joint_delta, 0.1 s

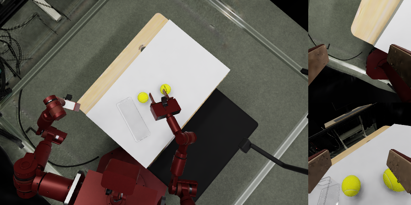R joints 145 -106 -90 -81 32 54 -29, 531 -20 182, 70 63 -34, 55 -77 -32, 74. L joints 21 76 -68 -111 -38 139 -42, 336 422 135, 1 0 -100, 4 -100 0, 74. Camera 334 -60 1535, 11 3 -99, 29 -96 0

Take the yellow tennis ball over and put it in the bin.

R508543444530445439528501 L504499500496501500499500
